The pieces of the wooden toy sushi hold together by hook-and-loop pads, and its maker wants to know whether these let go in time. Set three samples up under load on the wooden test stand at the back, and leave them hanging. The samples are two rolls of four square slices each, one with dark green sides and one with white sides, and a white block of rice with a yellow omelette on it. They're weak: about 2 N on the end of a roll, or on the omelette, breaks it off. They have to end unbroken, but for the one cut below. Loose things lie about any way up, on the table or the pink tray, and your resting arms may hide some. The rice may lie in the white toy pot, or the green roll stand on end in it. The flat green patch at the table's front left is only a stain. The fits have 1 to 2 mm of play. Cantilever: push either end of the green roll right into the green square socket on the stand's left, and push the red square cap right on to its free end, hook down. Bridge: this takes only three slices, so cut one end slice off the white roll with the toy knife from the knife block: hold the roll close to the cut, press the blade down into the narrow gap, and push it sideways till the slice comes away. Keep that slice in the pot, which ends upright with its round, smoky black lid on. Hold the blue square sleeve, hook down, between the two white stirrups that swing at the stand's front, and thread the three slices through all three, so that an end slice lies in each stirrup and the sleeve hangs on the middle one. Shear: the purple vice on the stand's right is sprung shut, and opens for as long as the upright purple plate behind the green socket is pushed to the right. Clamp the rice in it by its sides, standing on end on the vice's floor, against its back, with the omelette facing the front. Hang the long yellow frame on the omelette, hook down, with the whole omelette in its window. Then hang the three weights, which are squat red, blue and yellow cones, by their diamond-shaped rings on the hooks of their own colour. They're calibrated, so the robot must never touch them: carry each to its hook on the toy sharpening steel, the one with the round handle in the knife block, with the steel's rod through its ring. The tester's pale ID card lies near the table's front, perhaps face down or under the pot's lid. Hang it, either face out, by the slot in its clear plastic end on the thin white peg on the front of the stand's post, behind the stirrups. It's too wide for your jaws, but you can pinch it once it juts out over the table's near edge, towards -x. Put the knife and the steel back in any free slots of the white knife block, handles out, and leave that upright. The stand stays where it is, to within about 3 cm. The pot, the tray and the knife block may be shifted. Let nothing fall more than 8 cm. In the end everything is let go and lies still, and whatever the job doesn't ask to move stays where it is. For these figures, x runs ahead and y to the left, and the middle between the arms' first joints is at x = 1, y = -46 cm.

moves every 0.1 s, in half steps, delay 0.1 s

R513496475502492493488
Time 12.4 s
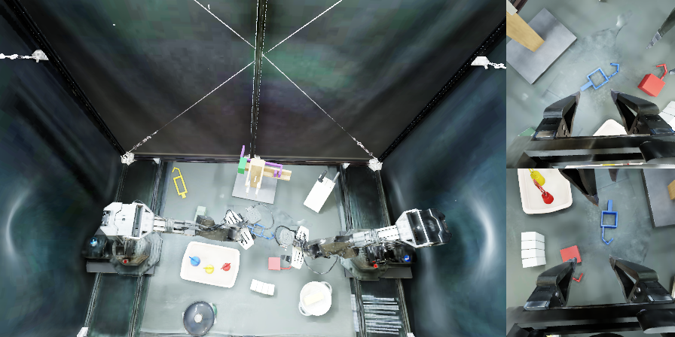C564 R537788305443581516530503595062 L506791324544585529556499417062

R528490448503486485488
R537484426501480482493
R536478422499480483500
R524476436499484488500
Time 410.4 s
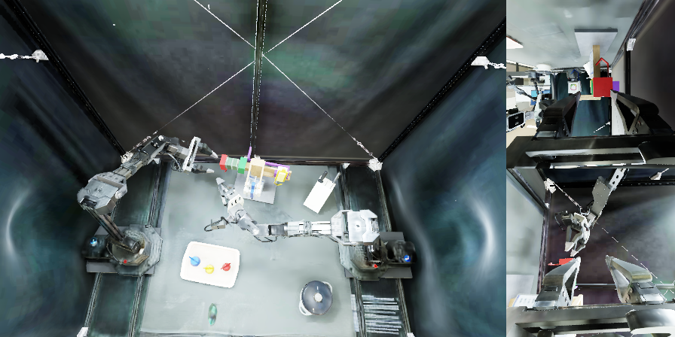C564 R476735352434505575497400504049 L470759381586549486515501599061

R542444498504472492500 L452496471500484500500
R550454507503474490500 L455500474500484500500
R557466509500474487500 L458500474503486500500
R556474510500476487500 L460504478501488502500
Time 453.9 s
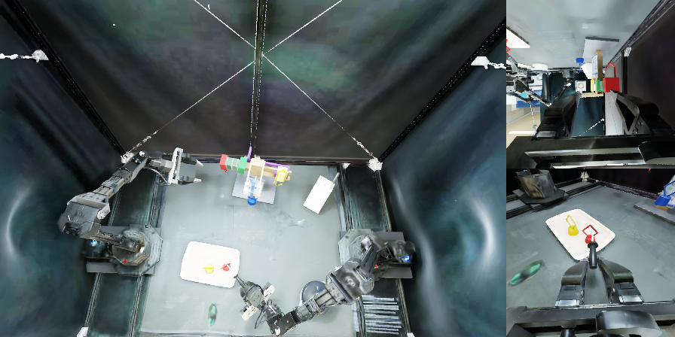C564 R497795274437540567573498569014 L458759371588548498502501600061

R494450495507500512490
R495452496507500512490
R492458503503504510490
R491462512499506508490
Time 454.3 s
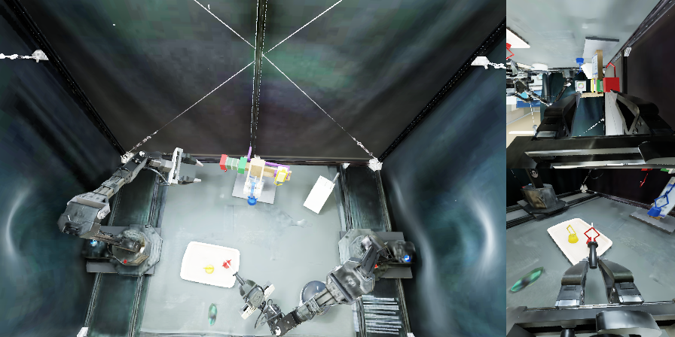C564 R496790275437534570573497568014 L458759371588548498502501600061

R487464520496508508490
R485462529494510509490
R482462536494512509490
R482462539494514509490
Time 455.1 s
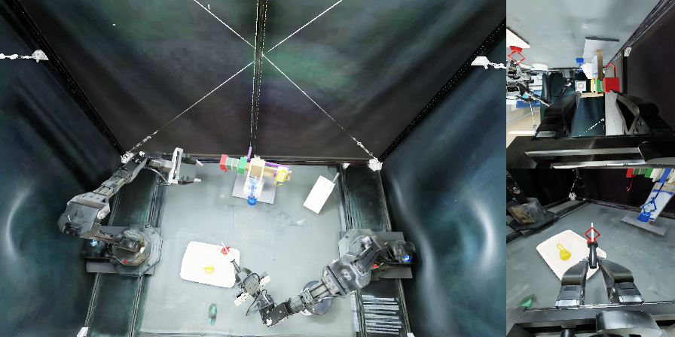C564 R492786287445532577582502558014 L458759371588548498502501600061

R479462561494518509490
R477466563494518509490
R477466563496518508490
R478468560496518508490
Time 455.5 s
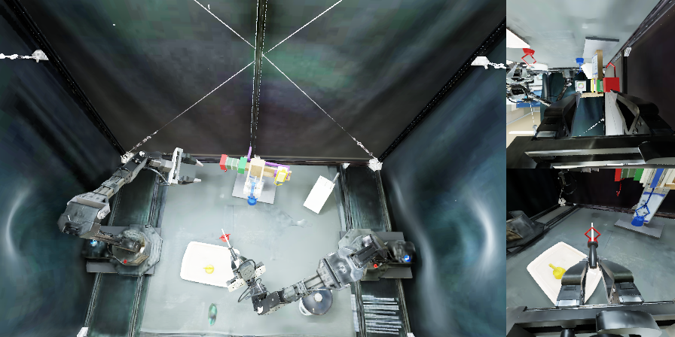C564 R489782298452532582587507548014 L458759371588548498502501600061

R479474559498518507490
R482480559498518507490
R482482559498516507490
R481482557498516507490
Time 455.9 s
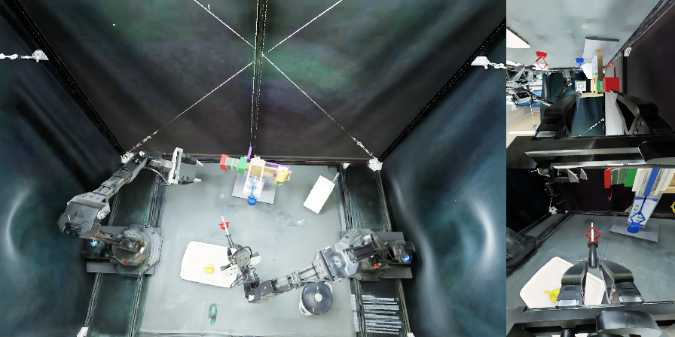C564 R486779309460531586592512538014 L458759371588548498502501600061

R483482556498516504490
R483482556498516504490
R484482558499516506490
R484482558498516507490
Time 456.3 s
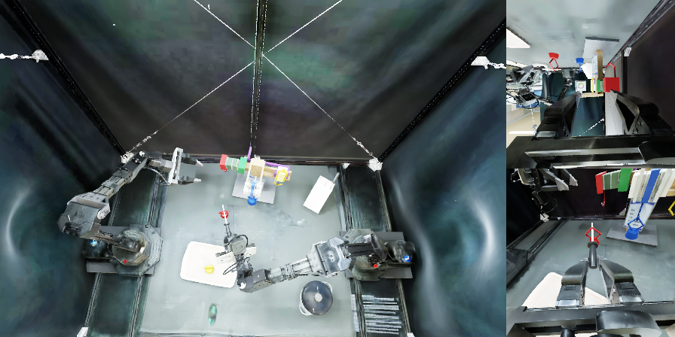C564 R484778320468531590595515528014 L458759371588548498502501600061

R484482558498514507490
R483480556499514508490
R485480557500514507490
R485482557499514506490
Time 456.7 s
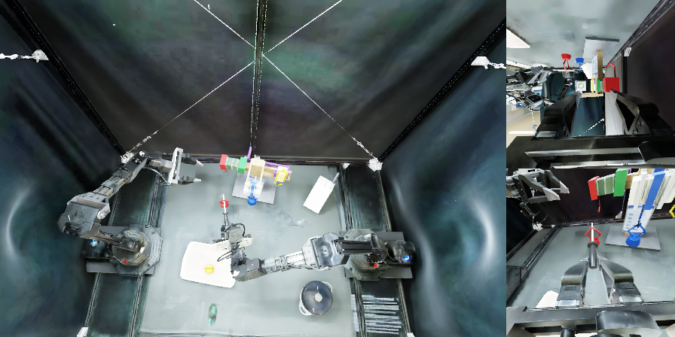C564 R482776330476531592596519519014 L458759371588548498502501600061

R485480557498514507490
R487480555498514507490
R489482539499508506490
R490486530499506506490
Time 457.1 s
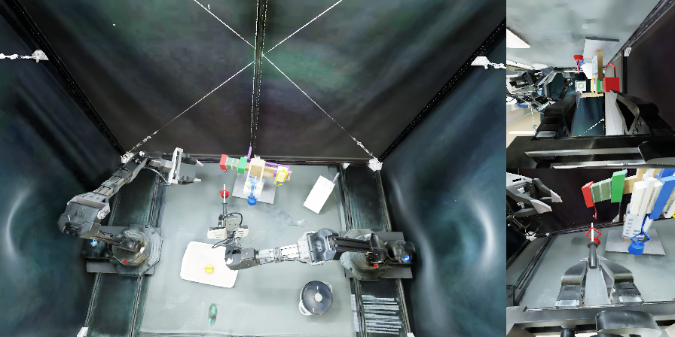C564 R480775340483531593597522511014 L458759371588548498502501600061

R490484523498506504490
R490484523498506504490
R493484523498504504490
R493484518
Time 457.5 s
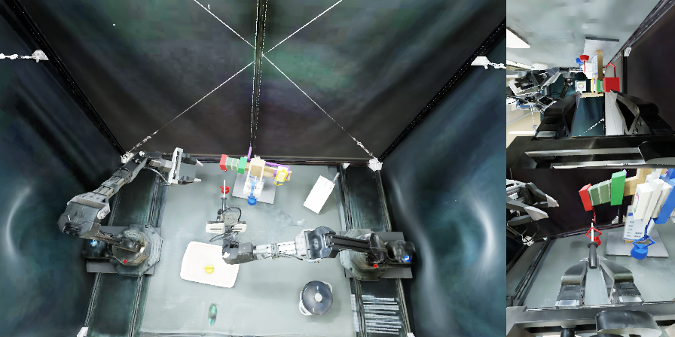C564 R479774344486532594597524507014 L458759371588548498502501600061

R494484515497502502490
R491486514497502502490
R491486514495502504490
R493486518495504504490
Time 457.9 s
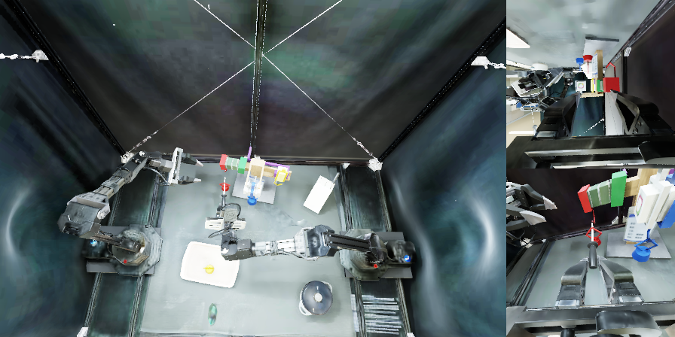C564 R478774347487533593597525504014 L458759371588548498502501600061

R494486512
R494484505
R496486501
R496486498
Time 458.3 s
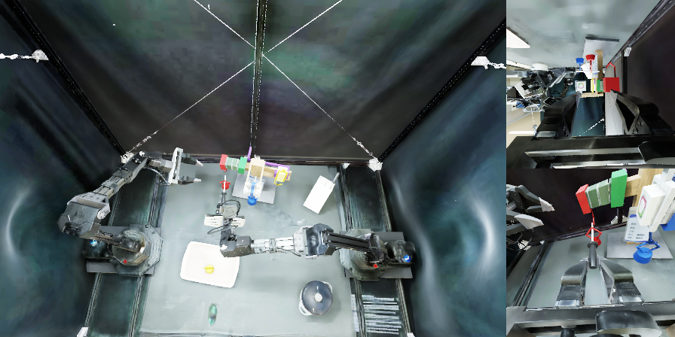C564 R478774349489535593597525502014 L458759371588548498502501600061

R494486499
R494486499
R497486500
R497486500
R497484500
R497484500
R497484500
R497484500
R497484500
R497486500
R496486505
R497486512
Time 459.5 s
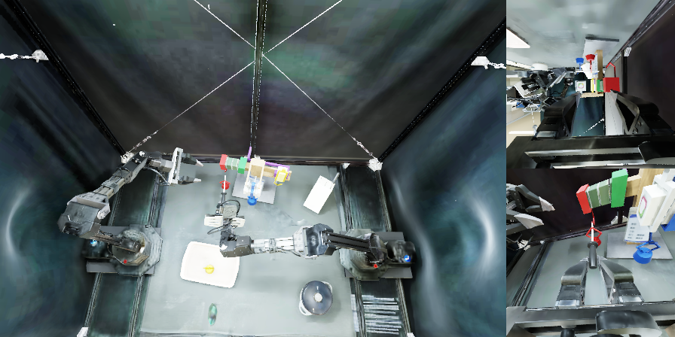C564 R478774349489535593597525502014 L458759371588548498502501600061

R499486518
R500486523
R501488522502500503490
R500486520
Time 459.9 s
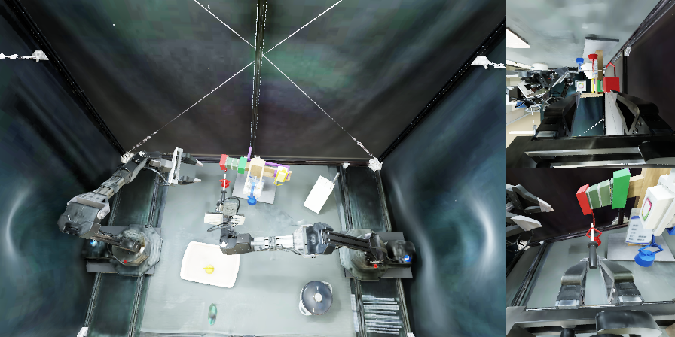C564 R478774352489535593597525502014 L458759371588548498502501600061

R502486519
R505488519
R506488521
R505488519
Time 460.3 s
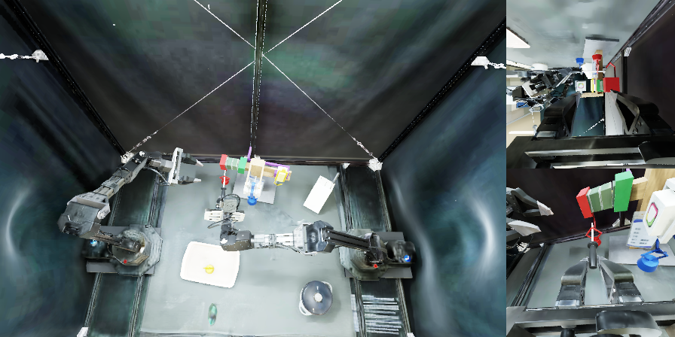C564 R478774355488534593597525503014 L458759371588548498502501600061

R505488519
R506488521
R507488520
R506488518
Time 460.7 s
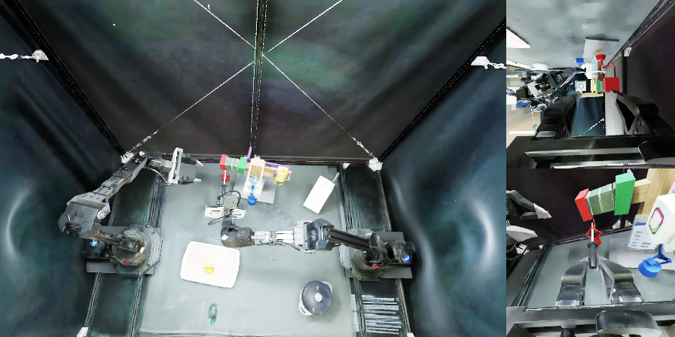C564 R478774358488534593597525503014 L458759371588548498502501600061

R505488516
R508490517
R508492514
R508494514
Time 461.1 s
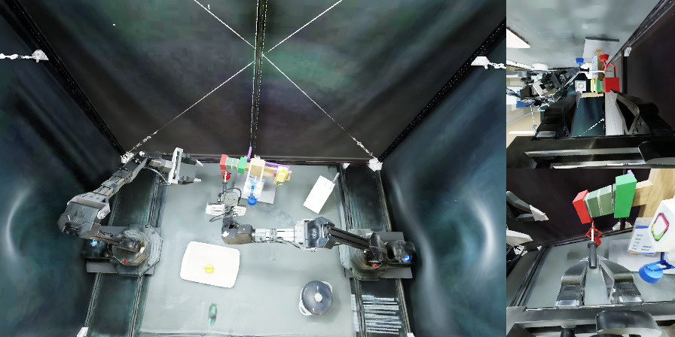C564 R479774361488534593597525503014 L458759371588548498502501600061

R507494512
R507496512
R507496512500502503490
R506496511
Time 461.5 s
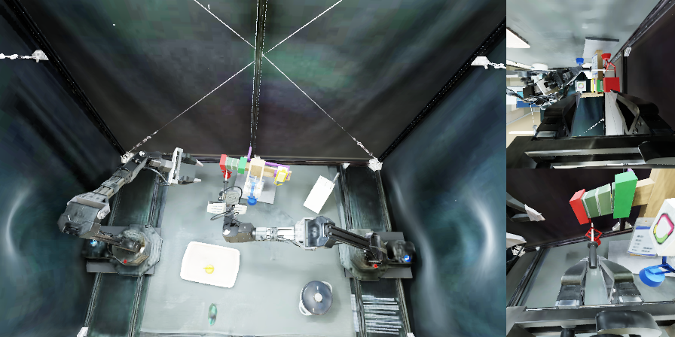C564 R480775362488534593597525503014 L458759371588548498502501600061

R505494506
R504494502
R503494500
R504492502
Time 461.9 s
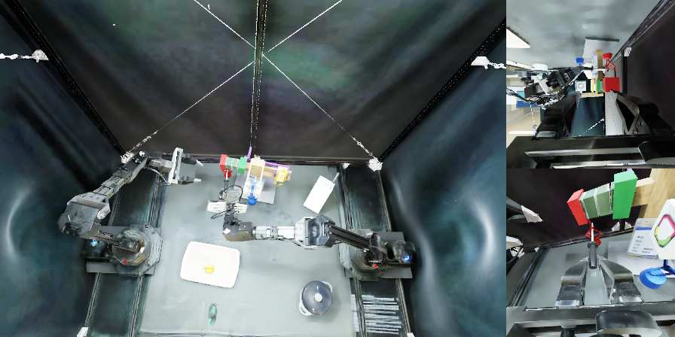C564 R480775363489534593597525503014 L458759371588548498502501600061

R504492502
R503492500
R503492500
R503492500
R503492500
R503492500
R503492500
R501494502
R501496502
hold
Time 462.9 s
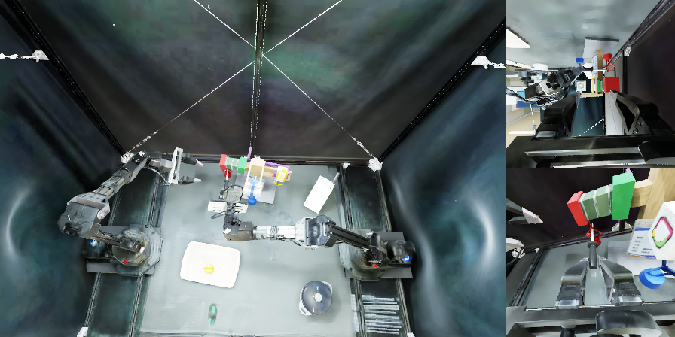C564 R480775363488534593597526502014 L458759371588548498502501600061

hold
hold
R501496502
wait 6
R501504502497498500490
R504506505496496498490
R508510507494494499490
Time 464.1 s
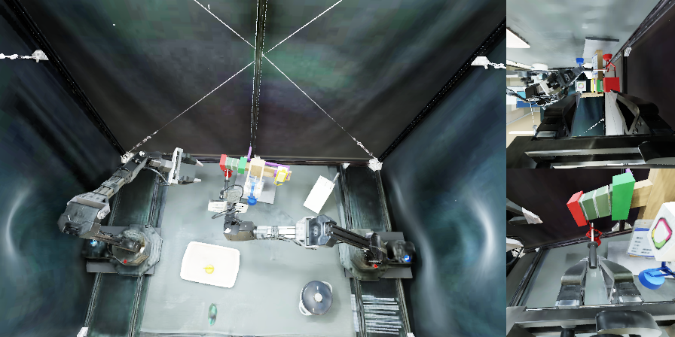C564 R481775364488535593597526503014 L458759371588548498502501600061

R508512507494494499490
R505514506
R502514503
R502516499
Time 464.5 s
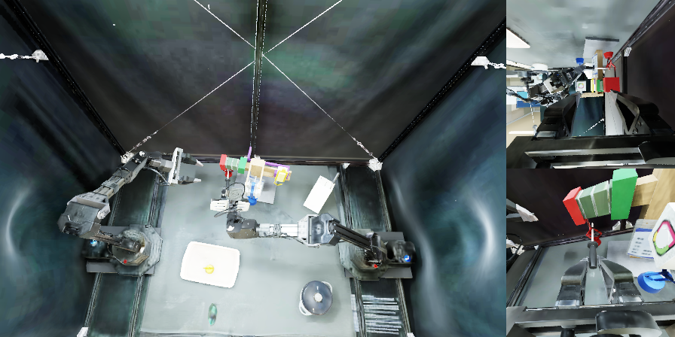C564 R482776365485537592597526505014 L458759371588548498502501600061

R500518500497498500490
R500520500
R500520500
R498520501
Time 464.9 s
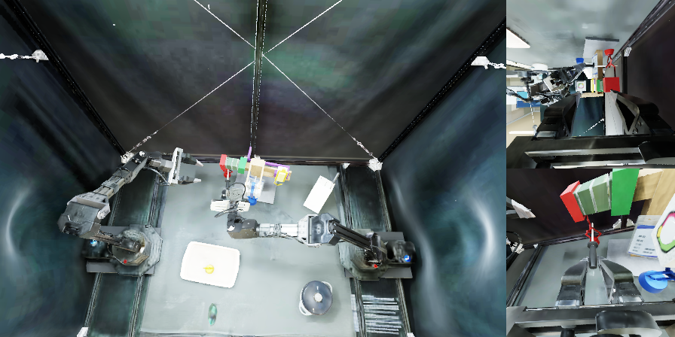C564 R481778365484538591596526506014 L458759371588548498502501600061

R496524501
R494528502
R491532502
R491532492498502497490
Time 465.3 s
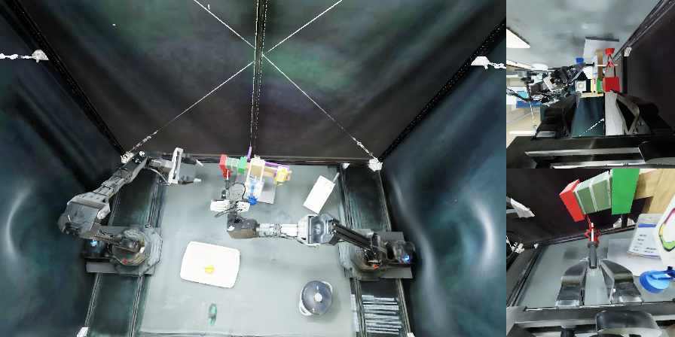C564 R481779365484538591596526506014 L458759371588548498502501600061

R492528483
R494526469
R494524456
R492522443
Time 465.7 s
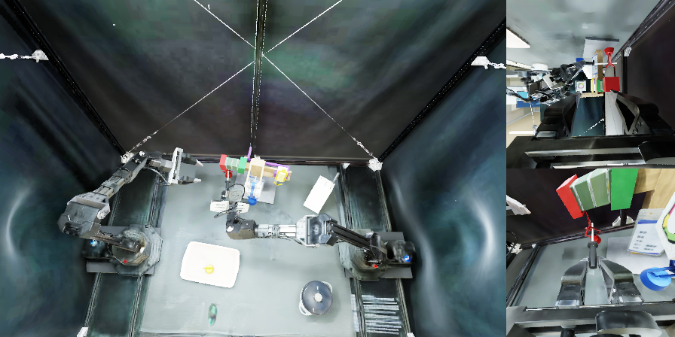C564 R481780364486538591596526504014 L458759371588548498502501600061

R494522439
R496522435497496500490
R499518436
R502512433497494502490
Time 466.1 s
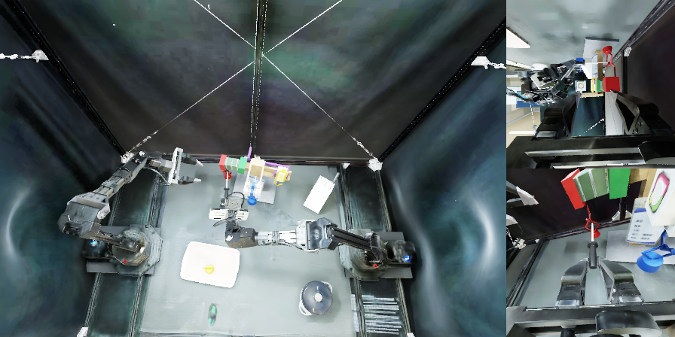C564 R480781355485538591596527505014 L458759371588548498502501600061

R502502430495494504490
R501496429496494505490
R501496429496494505490
R502496428496492505490
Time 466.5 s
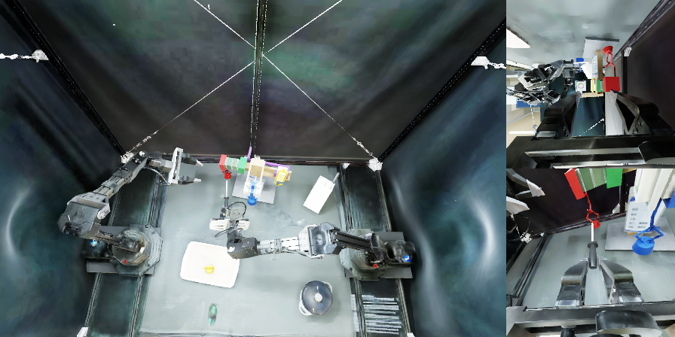C564 R481781345481539590595530507014 L458759371588548498502501600061

R505498428494492505490
R503498432495494504490
R502500440495494504490
R504502449497494502490
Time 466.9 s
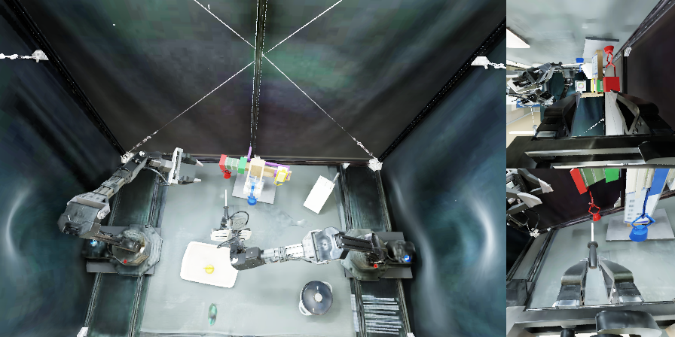C564 R481779335476540588593534510014 L458759371588548498502501600061

R504504466
R502504470
R502506473498498501490
R502504473
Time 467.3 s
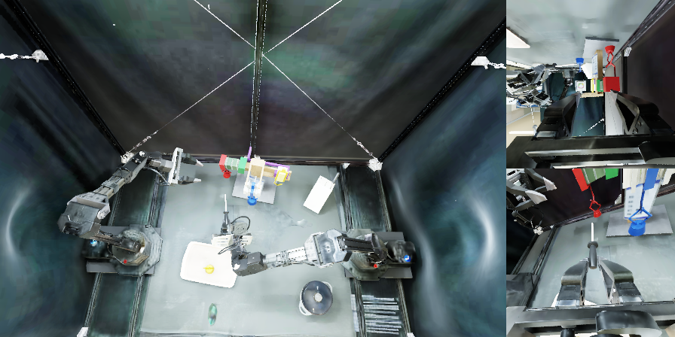C564 R482779330474541587593536511014 L458759371588548498502501600061

R502506470498496501490
R502506470
R502504470
R502504473497496500490
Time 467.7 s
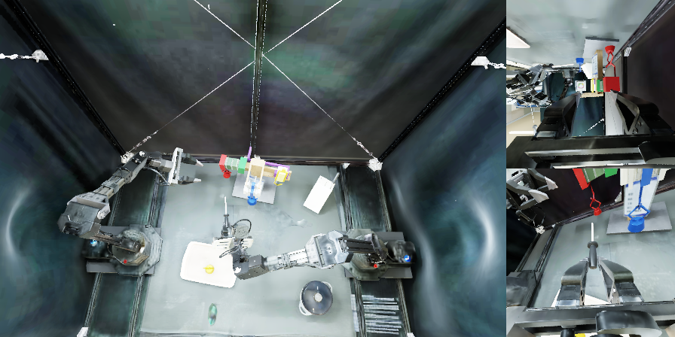C564 R482778327472541587592537512014 L458759371588548498502501600061

R501506479
R501508484
R501508489
R501510489
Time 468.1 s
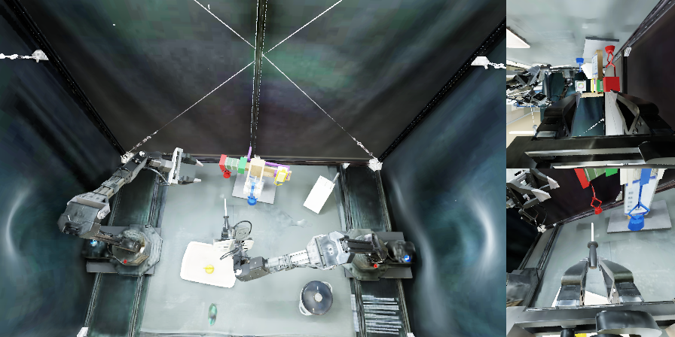C564 R482778325471541586592538512014 L458759371588548498502501600061

R501508489
R500508490
R501510489
R501510489
R501510489
R500508490
R500508490
R500508490
R500508490
R500506490
R500506493
R500506493
R500506493
R500506493
R500506493
R500506493
R500506497
R500504497
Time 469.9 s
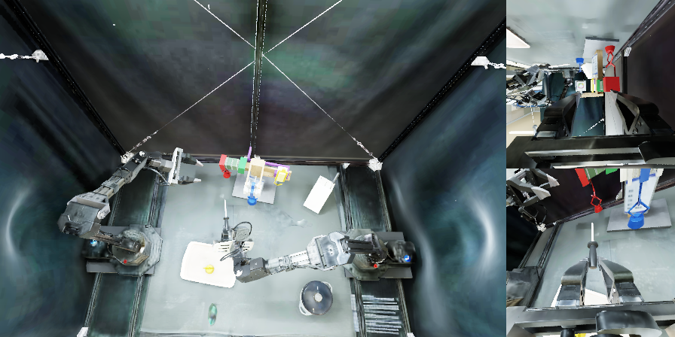C564 R482778324471542586592538513014 L458759371588548498502501600061

R500504500
R500504500
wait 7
R503500478500498503490
R504498456498496504490
R505496438498494507490
R506492432496492508490
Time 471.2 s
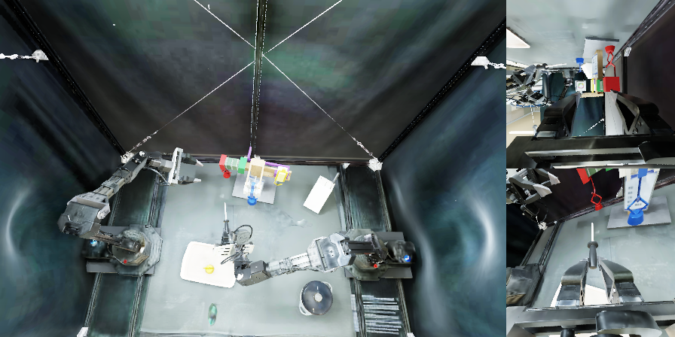C564 R482779320469542585591539514014 L458759371588548498502501600061

R507486434494492509490
R507480437496492511490
R507478437496492511490
R507480434496492511490
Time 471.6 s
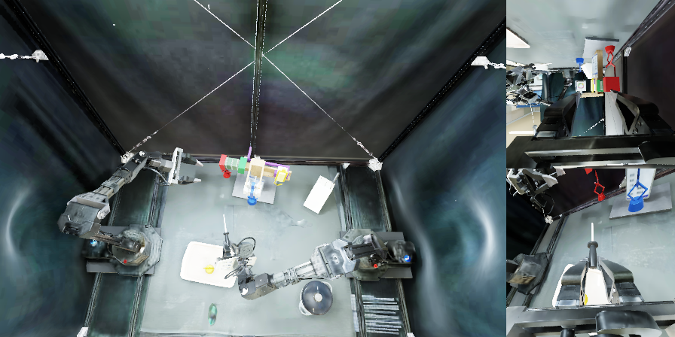C564 R483779308463542583588543517014 L458759371588548498502501600061

R506478432494492512490
R508478431494492512490
R509480433494492512490
R508482431494490512490
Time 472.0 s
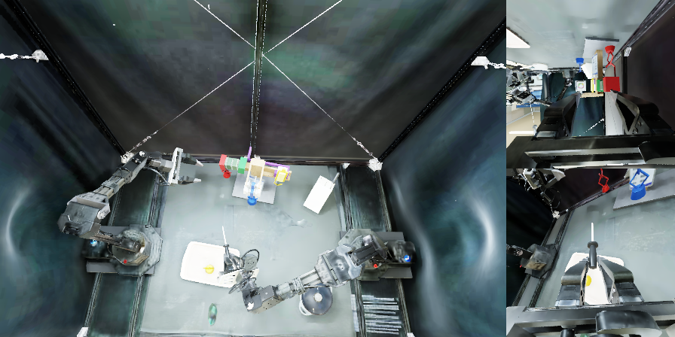C564 R484777296456542580585549520014 L458759371588548498502501600061

R508484431494490512490
R508482431494490512490
R505482431494490512490
R503484432494490512490
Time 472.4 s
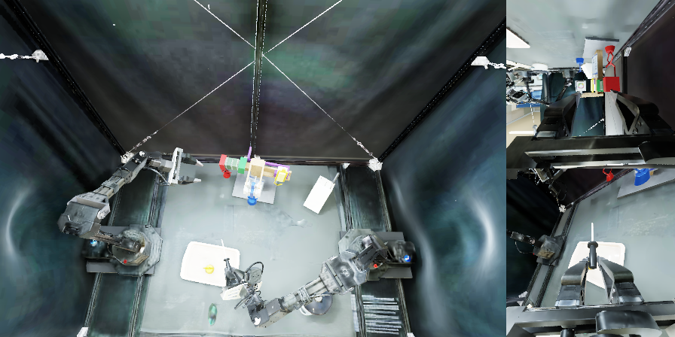C564 R485777283449542575580555523014 L458759371588548498502501600061

R502486433494490512490
R499488433494490515490
R493494432494488515490
R490502432493488513490
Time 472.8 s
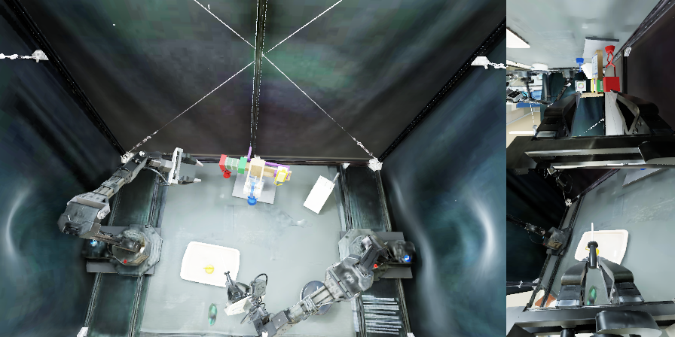C564 R487776271442541571575561526014 L458759371588548498502501600061

R487512437493488510490
R485518438493486510490
R481522446489486509490
R479526453488486507490
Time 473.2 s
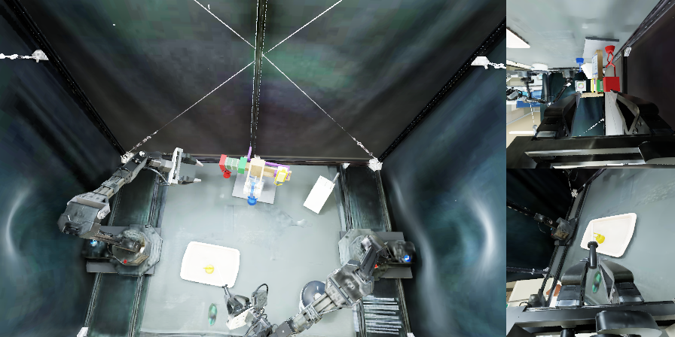C564 R485778261435540564569567528014 L458759371588548498502501600061

R481526472488490504490
R483524488492494503490
R486524501
R489524509
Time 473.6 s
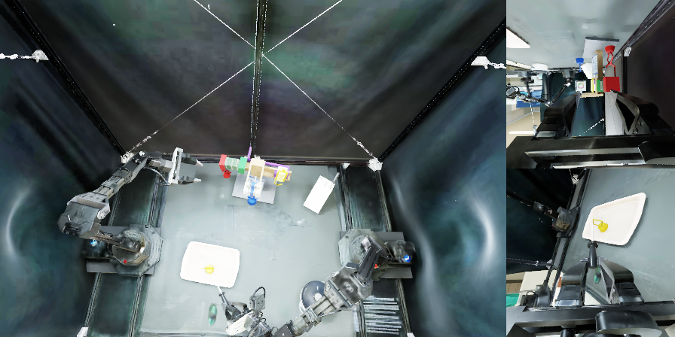C564 R483783255430542558565570528014 L458759371588548498502501600061

R490518510
R491516514
R492518516
R492520516
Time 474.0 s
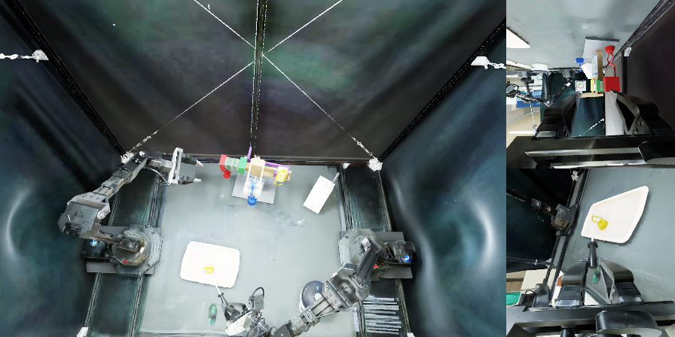C564 R482785255429542557565571528014 L458759371588548498502501600061

R494516515
R495518516
R493520518
R493522518
